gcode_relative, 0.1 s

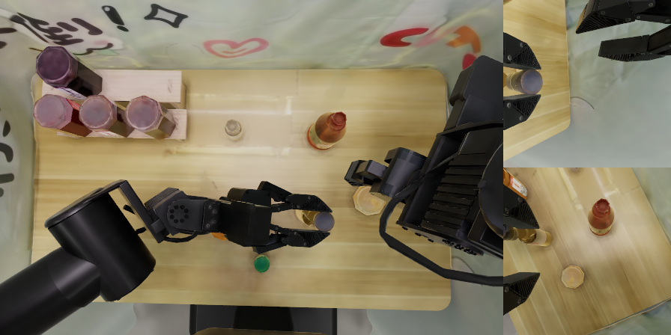R 172 -160 279, 0 0 -100, -41 -91 0, 55. L 113 -89 222, -7 -87 -48, -100 8 0, 32. Camera 161 4 785, 7 4 -100, 3 -100 -4

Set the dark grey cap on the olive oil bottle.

T1 G91 G1 X-0.3 Y0.1 Z0.2 A0.0 B0.0 C0.0 S56.3
T2 G91 G1 X-0.3 Y-0.4 Z1.0 A-0.1 B0.1 C0.0 S0.0
